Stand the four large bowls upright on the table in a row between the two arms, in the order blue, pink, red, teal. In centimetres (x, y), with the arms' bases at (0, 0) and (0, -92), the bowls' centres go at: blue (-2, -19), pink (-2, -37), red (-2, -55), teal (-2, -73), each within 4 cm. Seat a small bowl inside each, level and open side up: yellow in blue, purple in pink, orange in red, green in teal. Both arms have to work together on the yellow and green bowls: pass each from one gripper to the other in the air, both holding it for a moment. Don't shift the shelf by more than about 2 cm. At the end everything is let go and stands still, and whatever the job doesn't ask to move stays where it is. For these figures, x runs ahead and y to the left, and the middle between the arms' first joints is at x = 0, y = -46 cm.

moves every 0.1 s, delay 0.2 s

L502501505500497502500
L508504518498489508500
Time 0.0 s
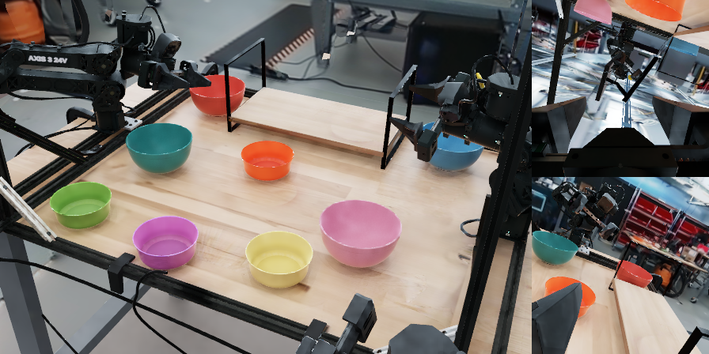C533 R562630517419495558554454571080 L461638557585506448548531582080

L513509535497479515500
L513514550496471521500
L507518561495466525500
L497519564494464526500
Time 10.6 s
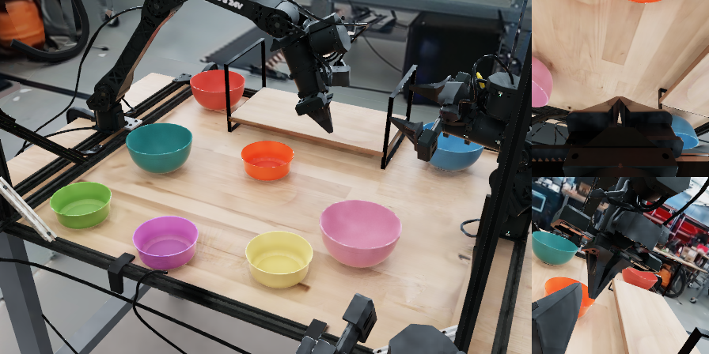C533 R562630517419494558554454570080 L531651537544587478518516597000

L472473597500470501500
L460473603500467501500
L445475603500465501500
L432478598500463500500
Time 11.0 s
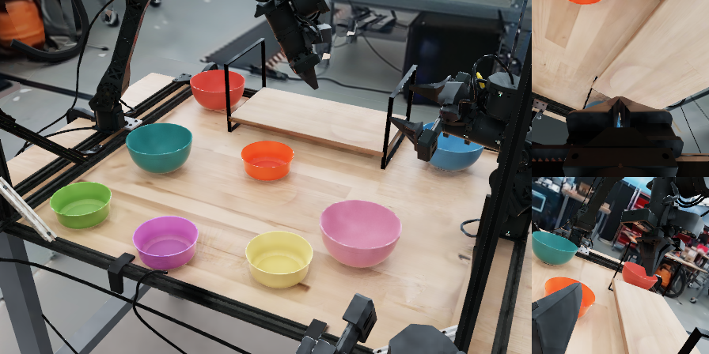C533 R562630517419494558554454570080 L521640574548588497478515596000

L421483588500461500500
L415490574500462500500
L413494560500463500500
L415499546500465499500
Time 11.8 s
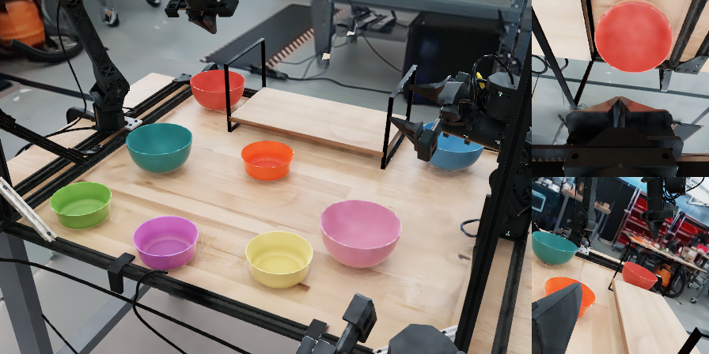C533 R562630517419494558554454570080 L459632624529587539408515535000

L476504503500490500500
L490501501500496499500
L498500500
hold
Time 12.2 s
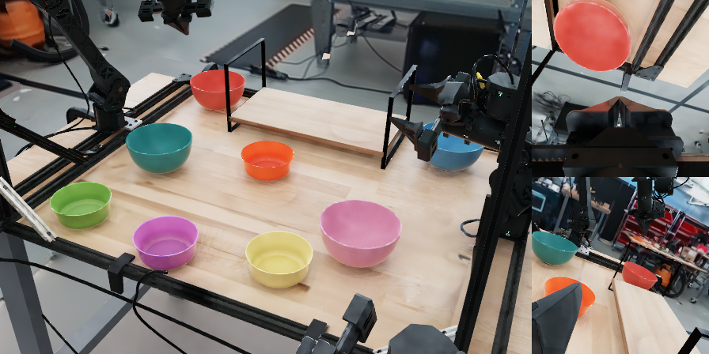C533 R562630517419494558554454570080 L448634626523587544403515520000

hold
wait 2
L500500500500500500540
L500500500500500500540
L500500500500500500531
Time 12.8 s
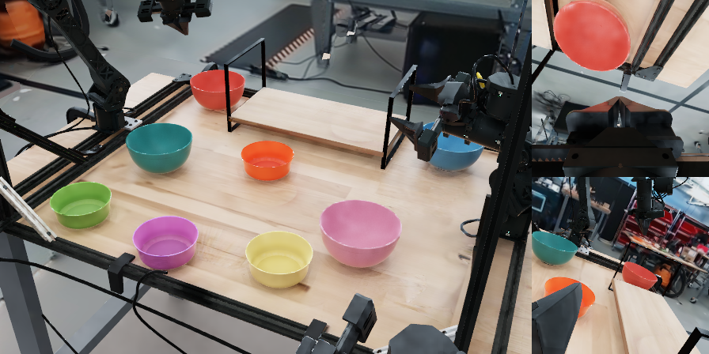C533 R562630517419494558554454570080 L448634626523587544403515520009

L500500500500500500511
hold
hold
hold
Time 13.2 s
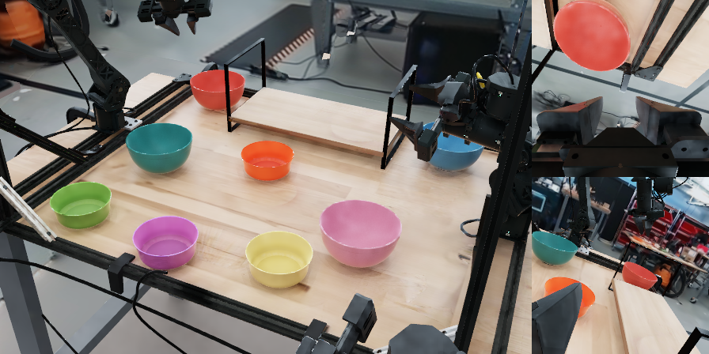C533 R562630517419494558554454570080 L448634626523587544403515520040

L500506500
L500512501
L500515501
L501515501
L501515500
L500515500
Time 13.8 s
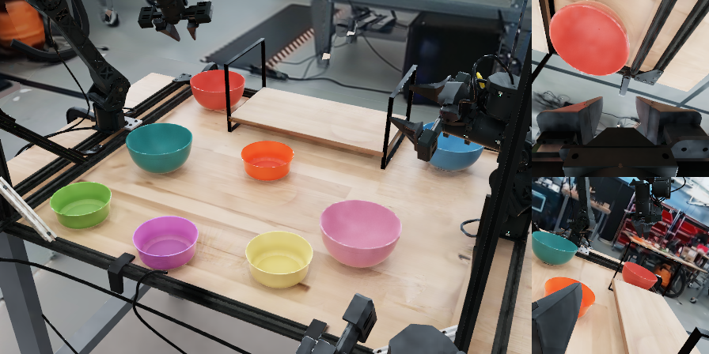C533 R562630517419494558554454570080 L448639626523587544403515520040

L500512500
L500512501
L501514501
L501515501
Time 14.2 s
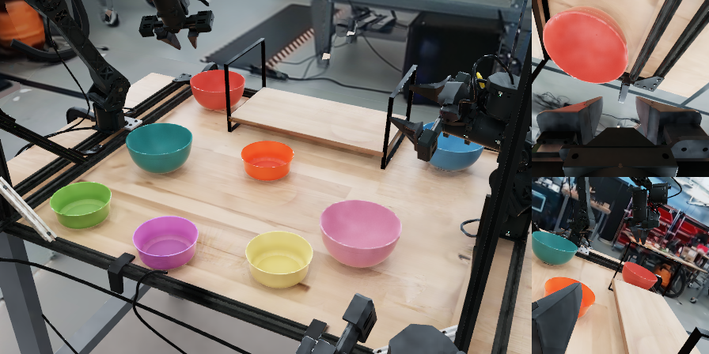C533 R562630517419494558554454570080 L448644626523587544403515520040

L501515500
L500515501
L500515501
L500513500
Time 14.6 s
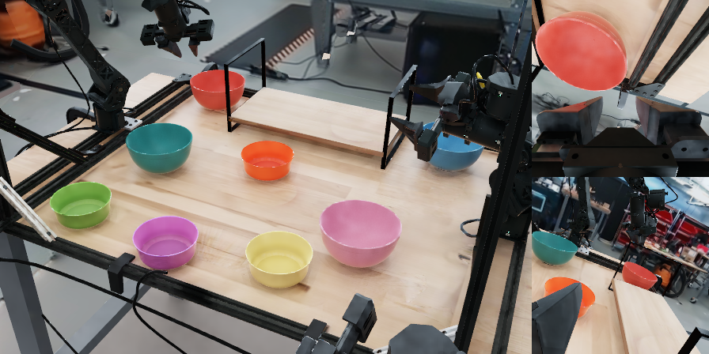C533 R562630517419494558554454570080 L448650626523587544403516520040

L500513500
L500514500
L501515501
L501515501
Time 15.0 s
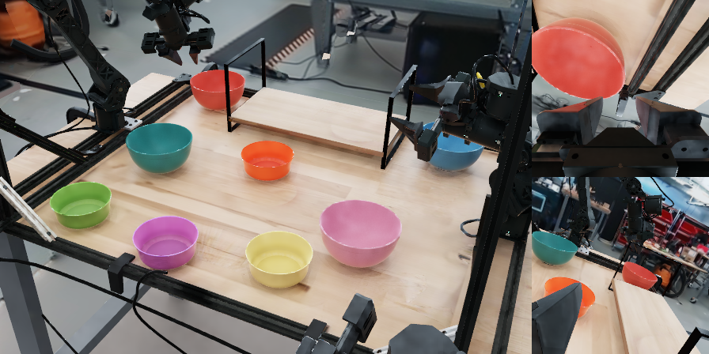C533 R562630517419494558554454570080 L448655626523587544403516520040

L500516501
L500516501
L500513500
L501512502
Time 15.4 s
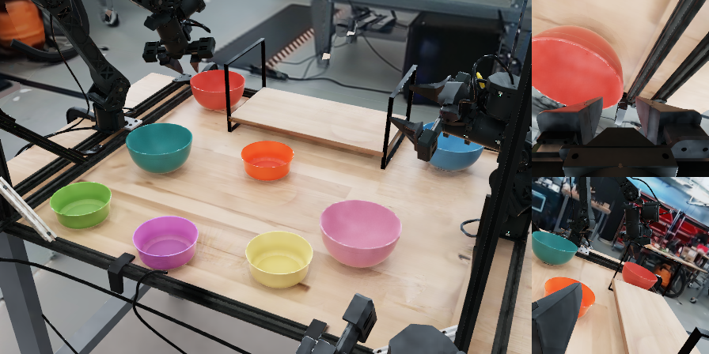C533 R562630517419494558554454570080 L448661627523587544403516520040

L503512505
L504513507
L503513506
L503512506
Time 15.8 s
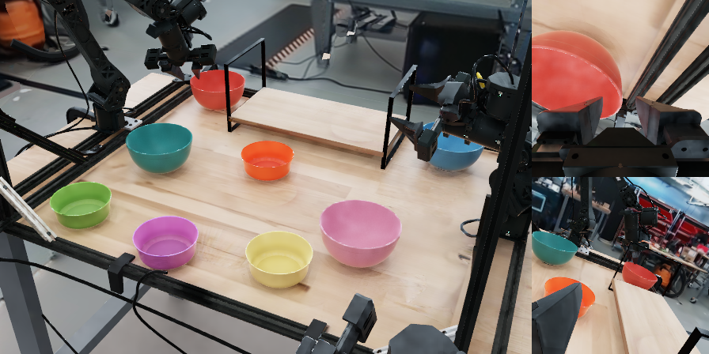C533 R562630517419494558554454570080 L449666628523587544403516520040

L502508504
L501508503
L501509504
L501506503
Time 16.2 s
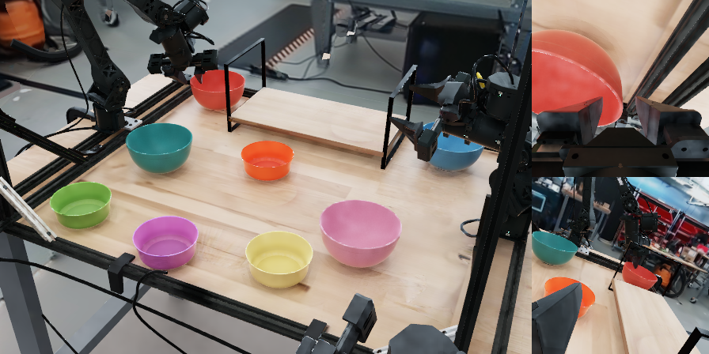C533 R562630517419494558554454570080 L450670630523587544403516520040

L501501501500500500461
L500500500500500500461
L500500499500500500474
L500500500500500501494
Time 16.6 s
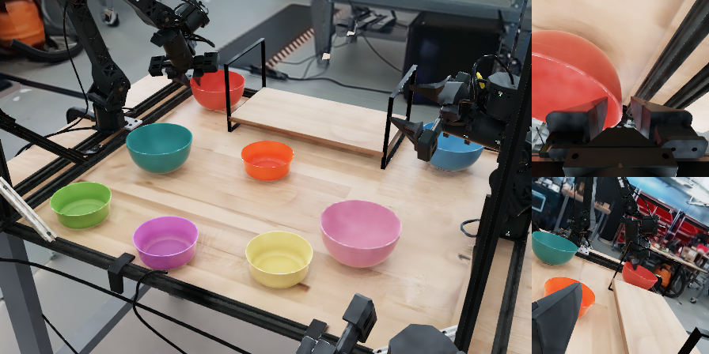C533 R562630517419494558554454570080 L451671631523587544403516520007

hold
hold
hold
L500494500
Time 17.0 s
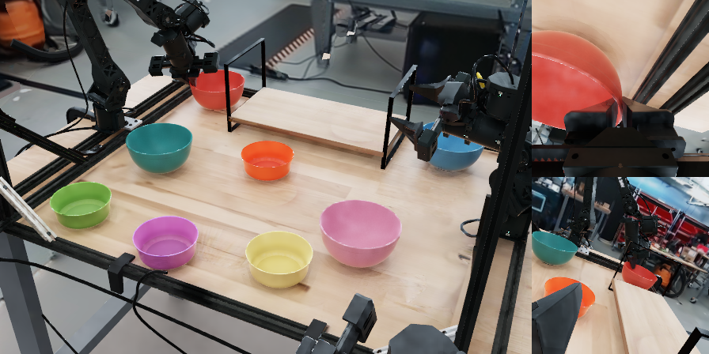C533 R562630517419494558554454570080 L450671631523587544403515520003

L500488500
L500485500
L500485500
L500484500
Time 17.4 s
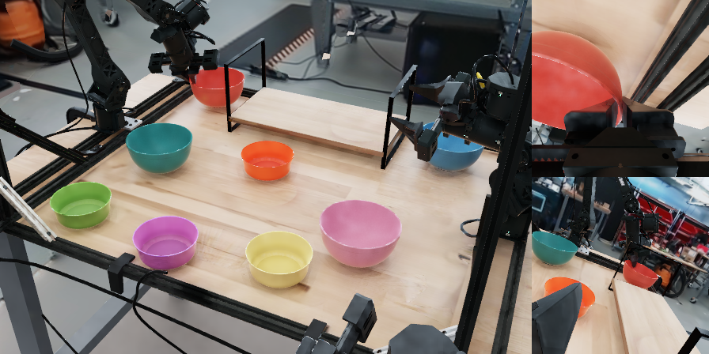C533 R562630517419494558554454570080 L450668631523587544403515520003

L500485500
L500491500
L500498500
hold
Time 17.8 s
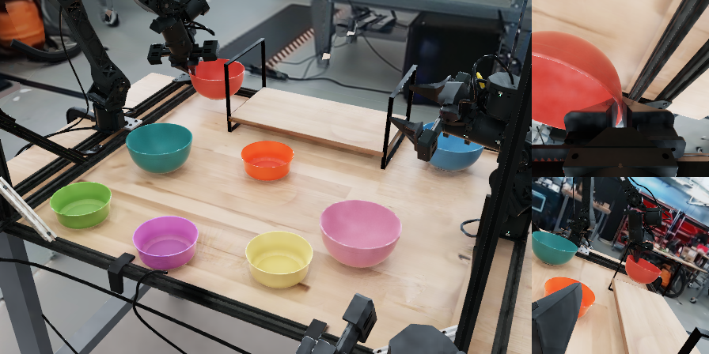C533 R562630517419494558554454570080 L450663631523587544403515520003

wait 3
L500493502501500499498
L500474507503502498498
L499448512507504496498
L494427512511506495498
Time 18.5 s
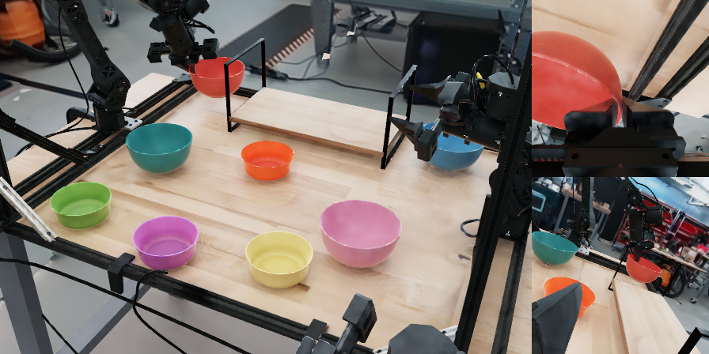C533 R562630517419494558554454570080 L450659632524586545403516521003

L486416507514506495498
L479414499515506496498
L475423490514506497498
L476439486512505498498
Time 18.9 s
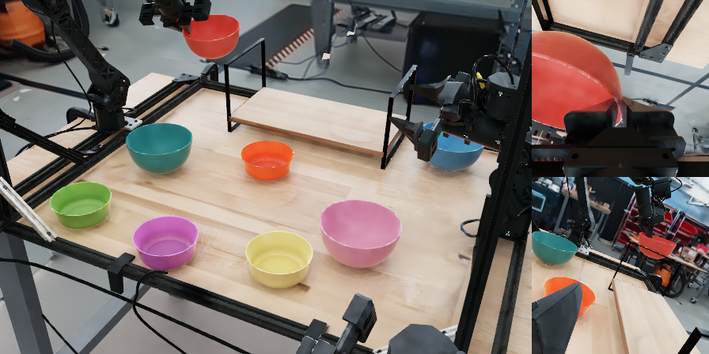C533 R562630517419494558554454570080 L446628635533575557407517532003

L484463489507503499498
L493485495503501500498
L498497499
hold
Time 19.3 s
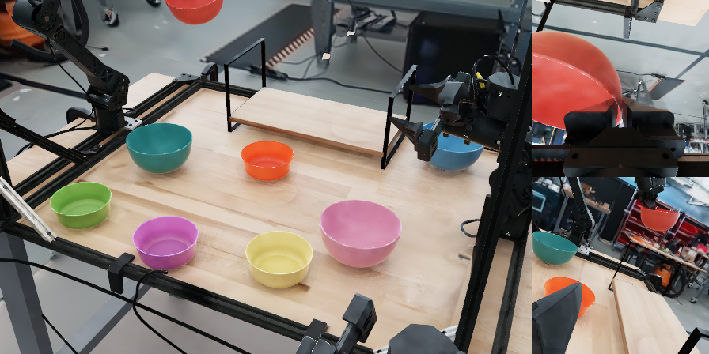C533 R562630517419494558554454570080 L440611632538568563409515538003

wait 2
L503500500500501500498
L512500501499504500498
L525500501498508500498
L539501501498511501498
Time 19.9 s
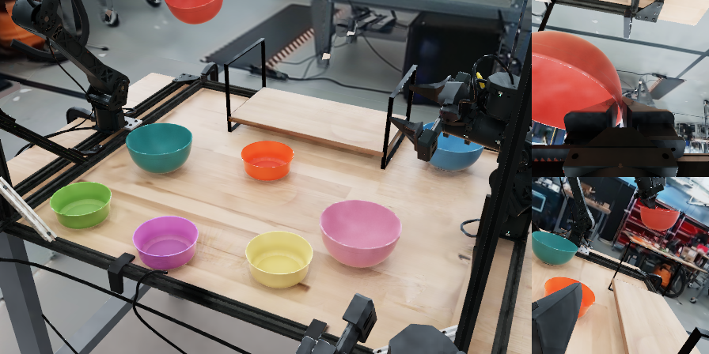C533 R562630517419494558554454570080 L441611632539568562410515540003

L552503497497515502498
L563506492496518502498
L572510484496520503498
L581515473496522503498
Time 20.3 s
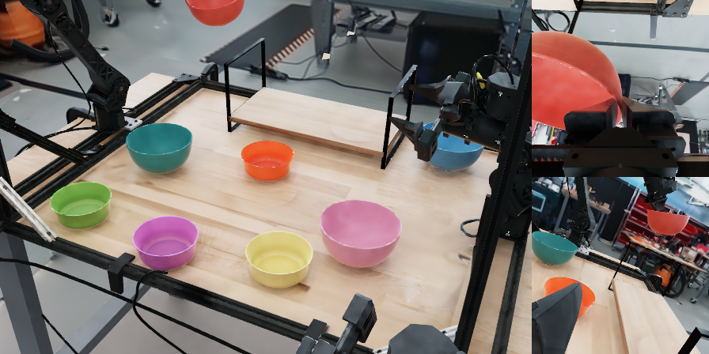C533 R562630517419494558554454570080 L460612631548572550419515557003

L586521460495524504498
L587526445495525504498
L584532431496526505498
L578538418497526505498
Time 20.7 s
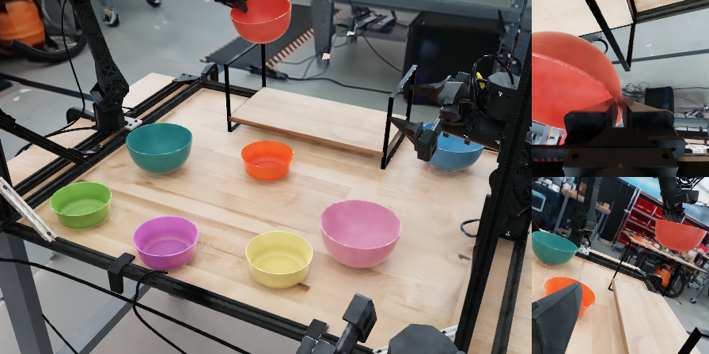C533 R562630517419494558554454570080 L494621615557577528441516579003

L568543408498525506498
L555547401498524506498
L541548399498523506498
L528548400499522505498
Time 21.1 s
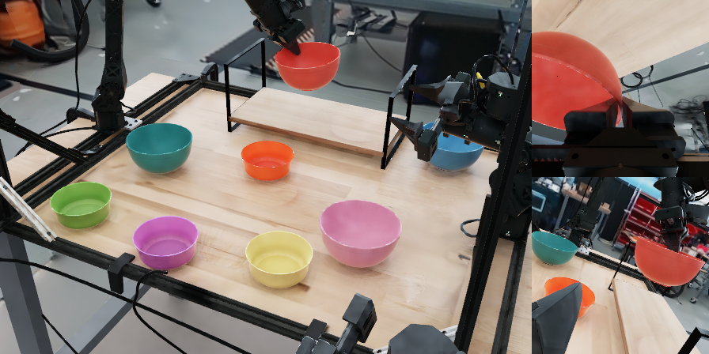C533 R562630517419494558554454570080 L521638580556583505471515594003

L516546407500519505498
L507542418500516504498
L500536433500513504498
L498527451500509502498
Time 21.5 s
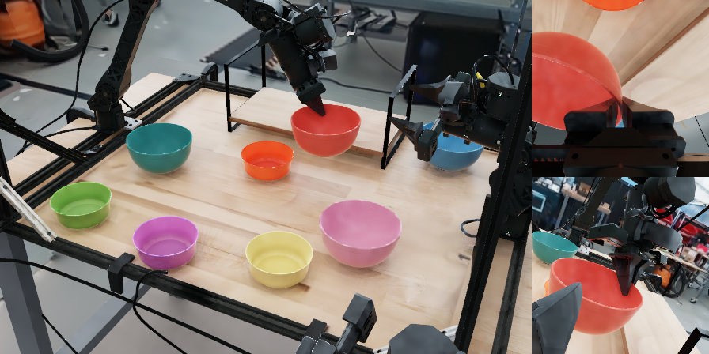C533 R562630517419494558554454570080 L529657542549586489497514599003

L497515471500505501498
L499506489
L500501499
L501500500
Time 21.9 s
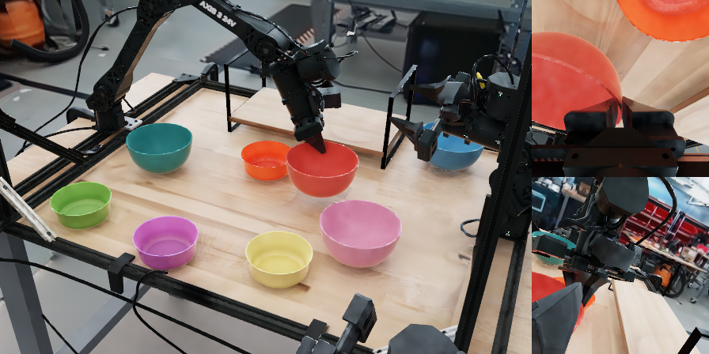C533 R562630517419494558554454570080 L528665529546587485505514599003

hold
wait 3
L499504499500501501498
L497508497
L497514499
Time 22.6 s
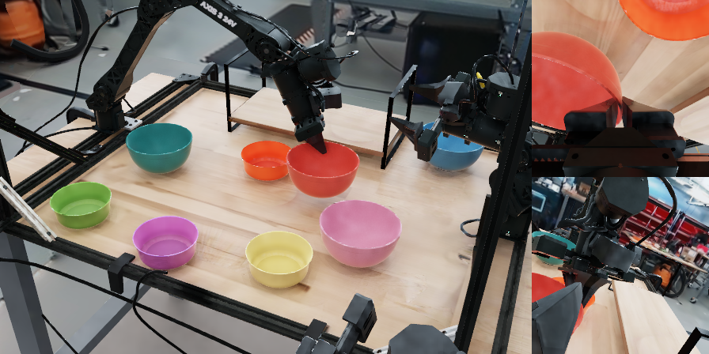C533 R562630517419494558554454570080 L528665529546587485505514599003

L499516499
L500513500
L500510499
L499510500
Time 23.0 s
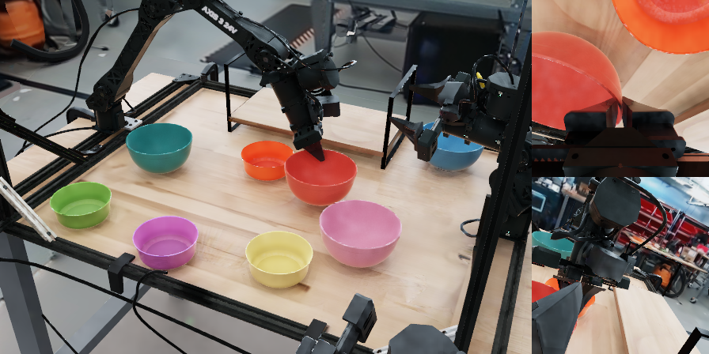C533 R562630517419494558554454570080 L527670529546588485505514599003

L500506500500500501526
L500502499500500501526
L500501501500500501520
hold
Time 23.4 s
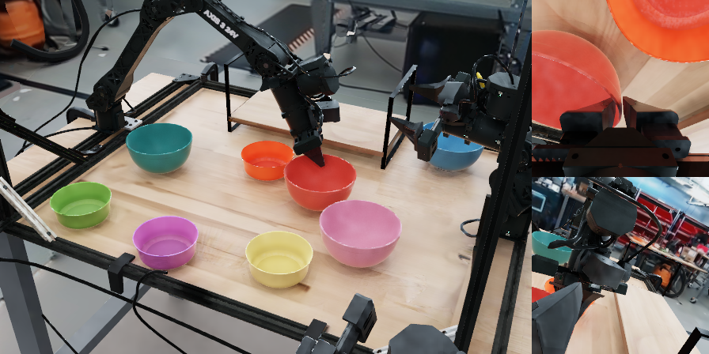C533 R562630517419494558554454570080 L527672529545588485505514599025

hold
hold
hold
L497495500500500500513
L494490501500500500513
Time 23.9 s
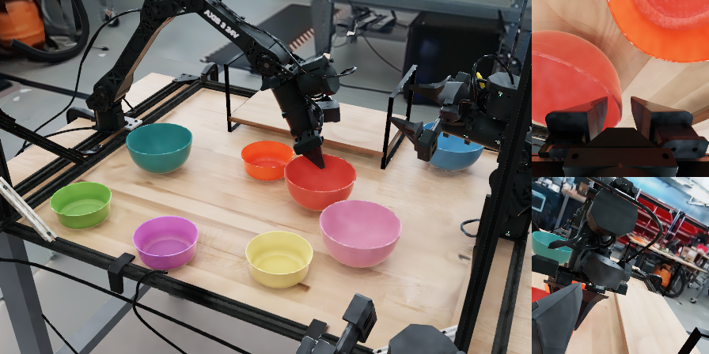C533 R562630517419494558554453570080 L527672529545588485505514599028

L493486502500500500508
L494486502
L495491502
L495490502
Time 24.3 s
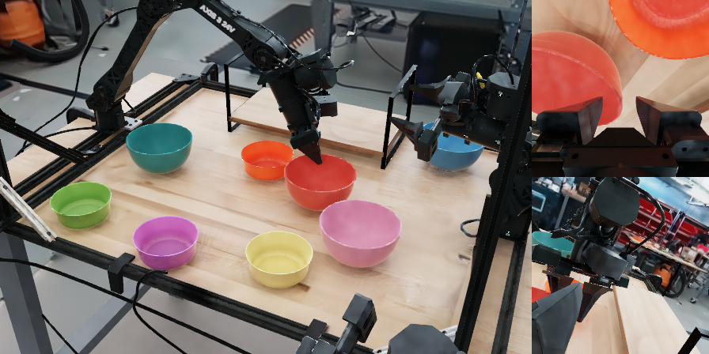C533 R562630517419494558554453570080 L525668529545588485505514599040

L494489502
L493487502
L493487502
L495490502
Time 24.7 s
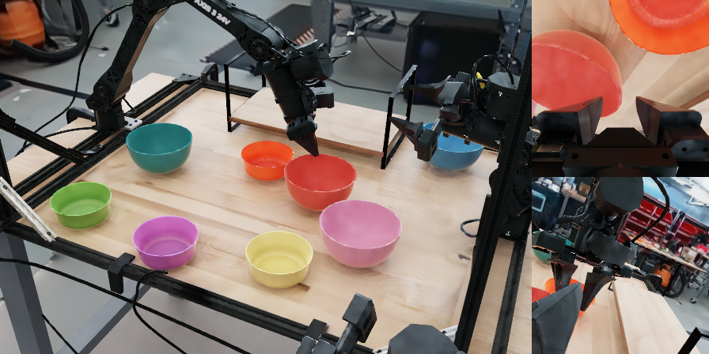C533 R562630517419494558554453570080 L523663530545588485505514599040

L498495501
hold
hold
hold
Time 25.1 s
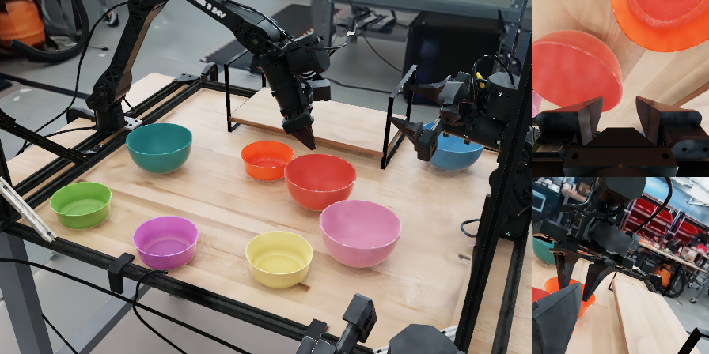C533 R562630517419494558554453570080 L522661530545588485505514599040

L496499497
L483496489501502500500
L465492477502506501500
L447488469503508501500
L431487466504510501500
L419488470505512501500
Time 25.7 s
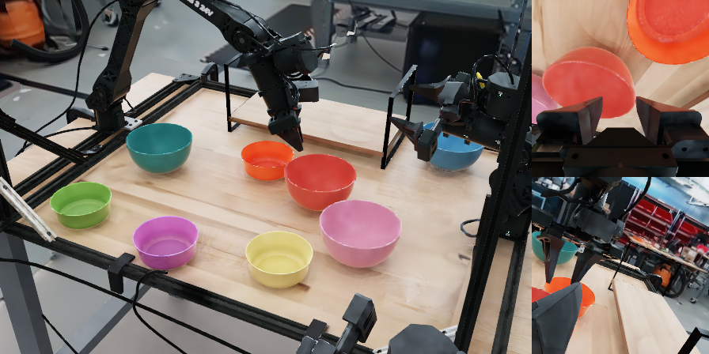C533 R562630517419494558554453570080 L509658522543589484512512599040

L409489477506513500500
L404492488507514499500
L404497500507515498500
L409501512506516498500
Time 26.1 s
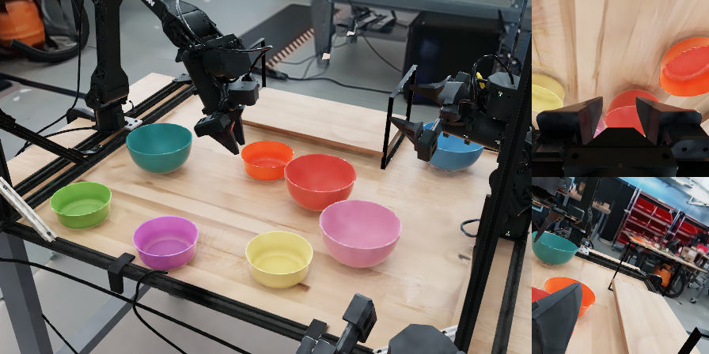C533 R562630517419494558554453570080 L479653513540590484527505596040

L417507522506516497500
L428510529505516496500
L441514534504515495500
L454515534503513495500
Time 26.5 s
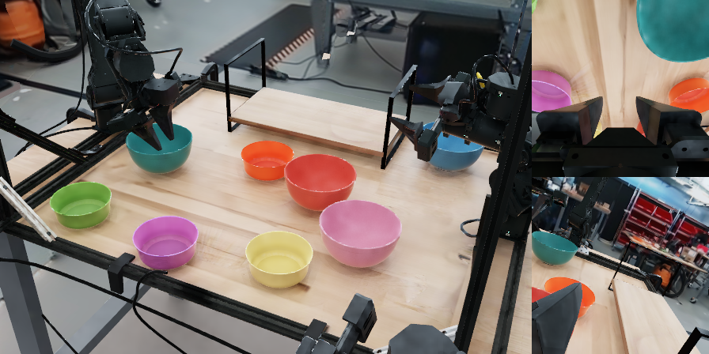C533 R562630517419494558554453570080 L440654520540590482551494586040

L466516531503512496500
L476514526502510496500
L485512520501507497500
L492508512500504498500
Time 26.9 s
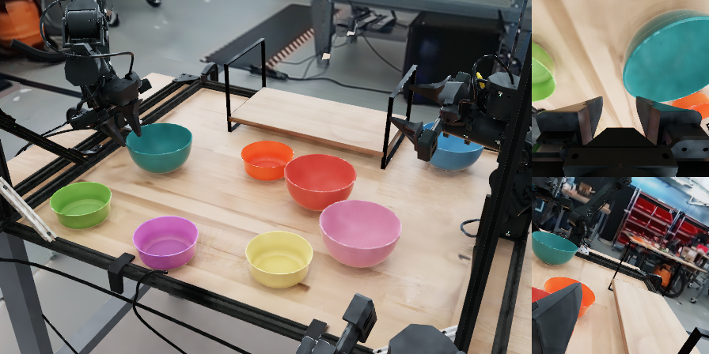C533 R562630517419494558554453570080 L425660533542588478564487575040

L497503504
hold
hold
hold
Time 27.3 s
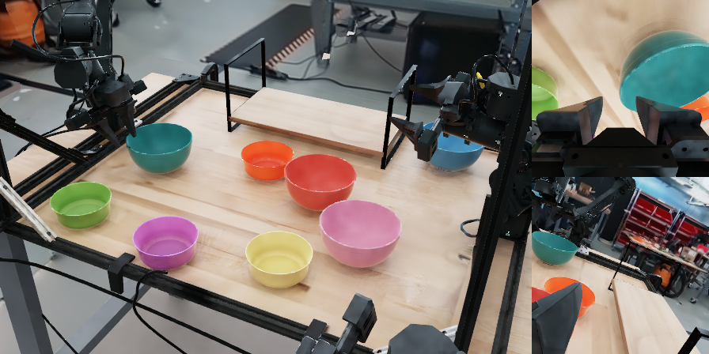C533 R562630517419494558554453570080 L423662536543587477567486573040

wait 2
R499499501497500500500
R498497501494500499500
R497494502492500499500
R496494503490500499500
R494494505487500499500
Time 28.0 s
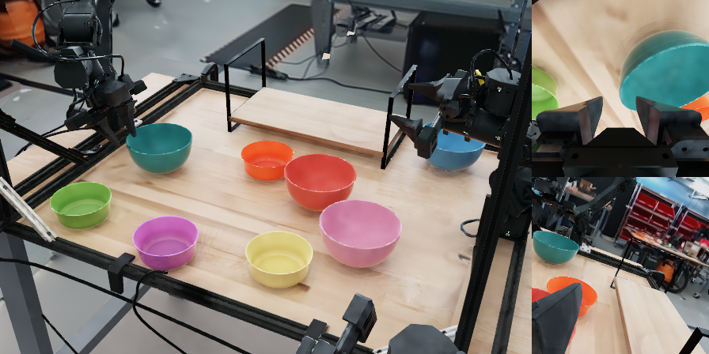C533 R561628517419499558553457573080 L423661535543587477567486573040

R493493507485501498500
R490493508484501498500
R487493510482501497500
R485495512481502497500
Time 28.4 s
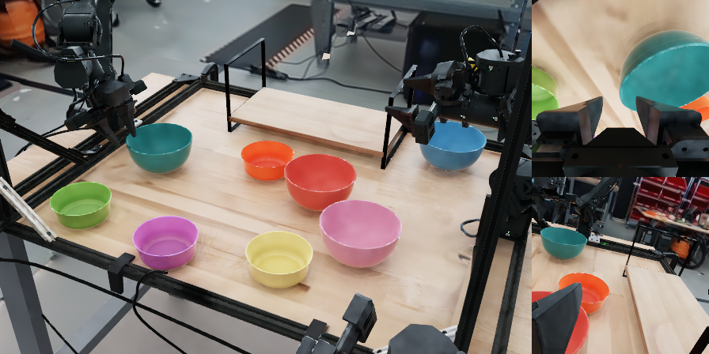C533 R559626519419511558553469579080 L423661535543587477567486573040

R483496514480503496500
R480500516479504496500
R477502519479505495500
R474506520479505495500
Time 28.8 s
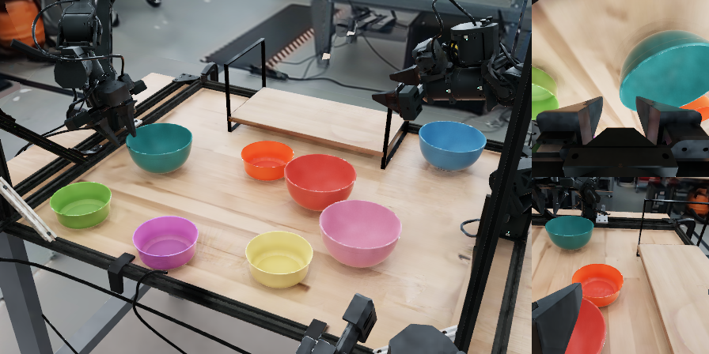C533 R552625525423533555555491583080 L423661535543587477567486573040

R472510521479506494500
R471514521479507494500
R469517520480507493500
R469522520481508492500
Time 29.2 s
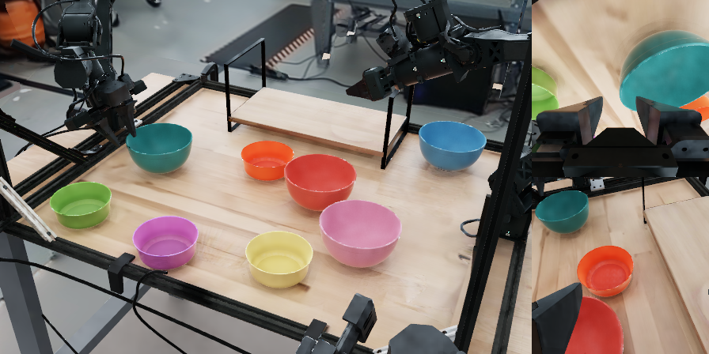C533 R540630533432556547562510578080 L423661535543587477567486573040

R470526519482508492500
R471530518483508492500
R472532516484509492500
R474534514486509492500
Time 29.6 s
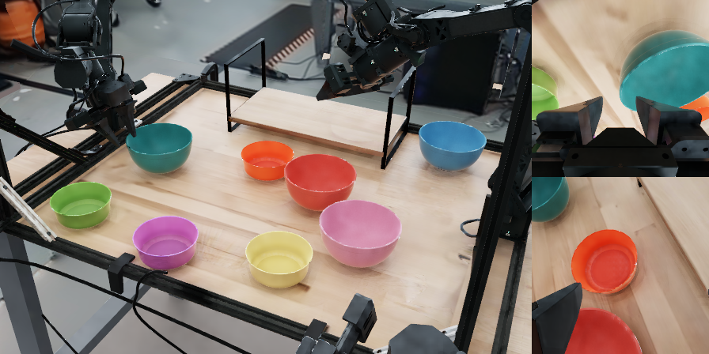C533 R528640541444574537572521566080 L423661535543587477567486573040

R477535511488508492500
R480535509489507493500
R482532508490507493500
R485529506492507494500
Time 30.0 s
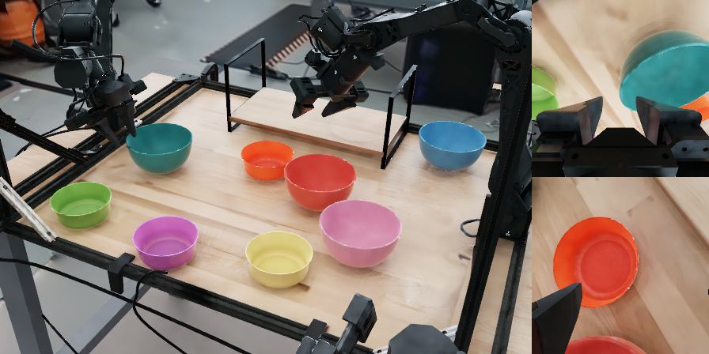C533 R519655545458586529582522553080 L423661535543587477567486573040

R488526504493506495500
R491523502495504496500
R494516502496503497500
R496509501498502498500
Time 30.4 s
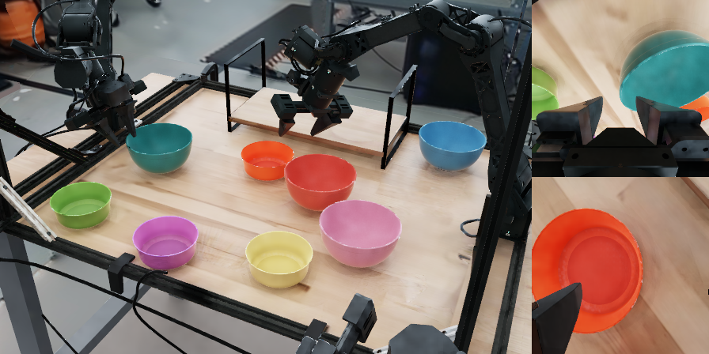C533 R514666547467591523587520544080 L423661535543587477567486573040

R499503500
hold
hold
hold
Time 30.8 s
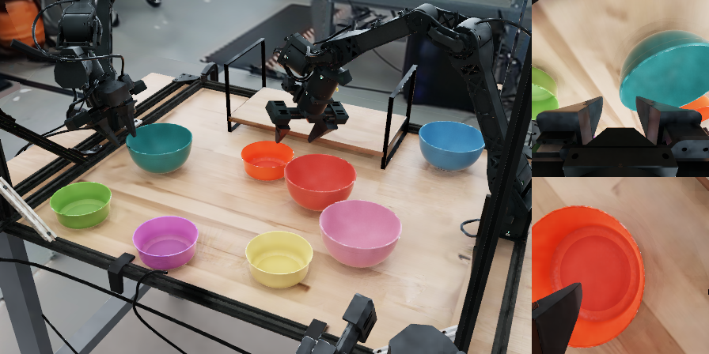C533 R513668547469592522588519542080 L423661535543587477567486573040

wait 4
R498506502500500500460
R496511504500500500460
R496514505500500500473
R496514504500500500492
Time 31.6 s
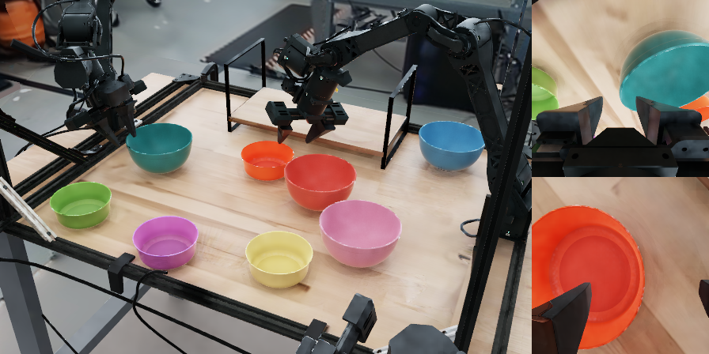C533 R513670547469592522589519542048 L423661535543587477567486573040

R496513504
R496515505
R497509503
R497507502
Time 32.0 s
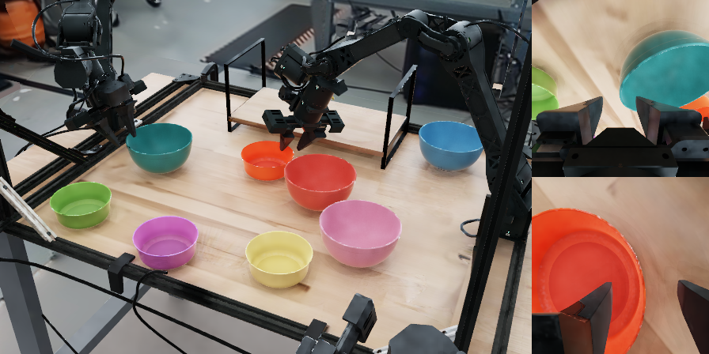C533 R511676549469592523589519542041 L423661535543587477567486573040

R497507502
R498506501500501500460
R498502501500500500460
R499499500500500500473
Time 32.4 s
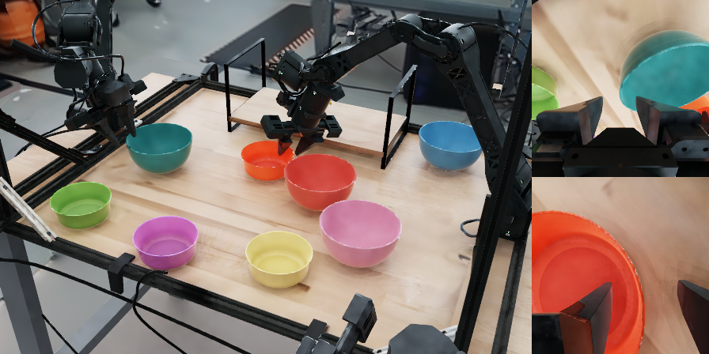C533 R511679550469592523589519542027 L423661535543587477567486573040

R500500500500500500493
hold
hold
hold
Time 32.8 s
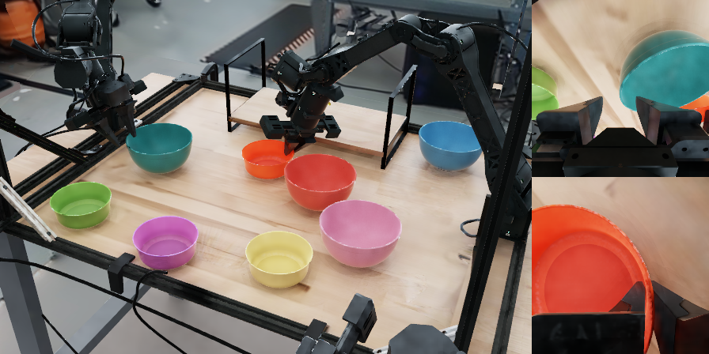C533 R510678550469592523589519542003 L423661535543587477567486573040

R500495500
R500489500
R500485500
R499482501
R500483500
